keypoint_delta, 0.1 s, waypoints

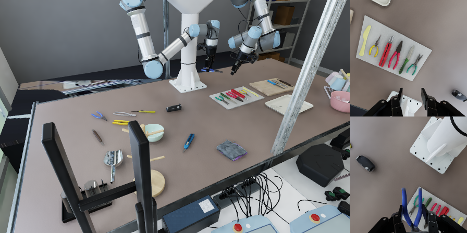R 250 532 1405, 0 100 0, 49 0 87, 49. L 425 544 1373, -24 95 18, -59 1 -81, 46. Camera 789, 0 56 83, 100 0 0

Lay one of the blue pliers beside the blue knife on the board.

R500500500520500535481499464 L412446498493498492492499504
